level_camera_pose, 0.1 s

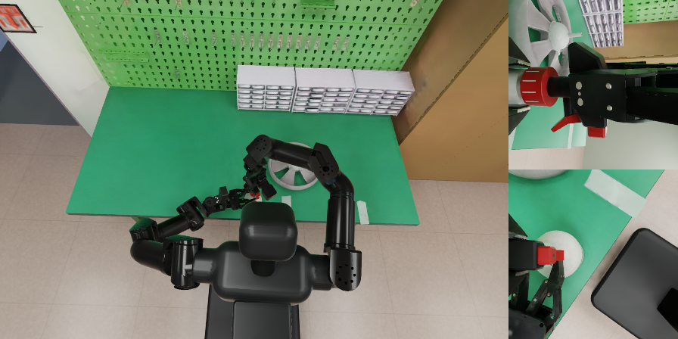R 24 1184 548, 0 100 0, -84 0 -54, 26. L 23 1261 547, 95 10 31, 31 1 -95, 36. Camera 1397, 2 88 48, 100 -2 0
R506796387500600500416500446026 L506815387595510531531501405036

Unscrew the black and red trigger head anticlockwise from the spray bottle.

R506796387500600500434500424000 L505816387594511532532501405000
